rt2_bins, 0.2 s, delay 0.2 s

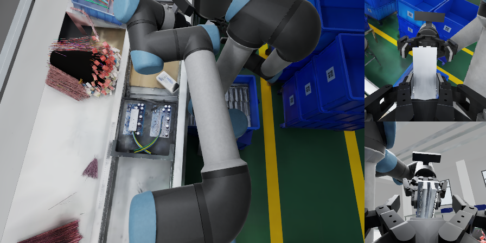R 151 -486 1098, 74 47 48, 59 -80 -12, 85. L 200 -451 1104, -63 -39 -68, -64 75 16, 36. Camera 175 10 1648, 5 -26 -97, -98 -19 0

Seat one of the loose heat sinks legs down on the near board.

0 128 128 128 128 128 128 0 153 174 70 166 101 168 195
